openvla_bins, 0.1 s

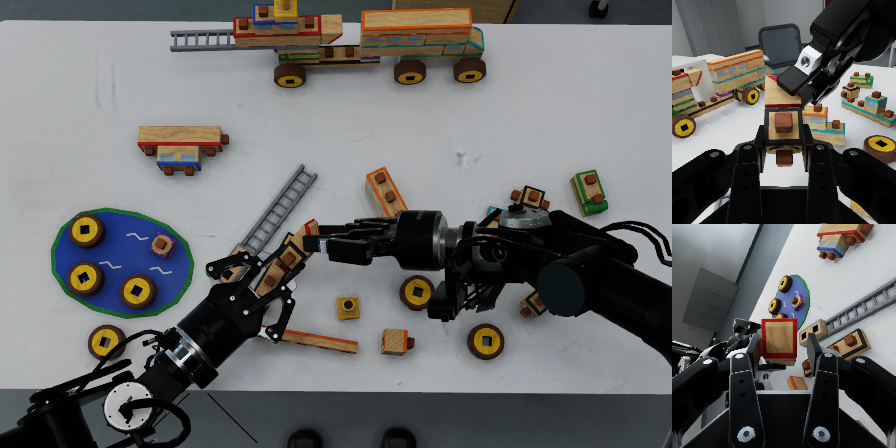R -23 19 884, -93 -1 36, 35 -24 90, 46. L -63 50 894, 69 -64 33, 70 71 -8, 32. Camera 1005, 0 -26 -97

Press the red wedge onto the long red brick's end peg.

127 128 128 127 127 128 5 128 128 128 128 128 128 0
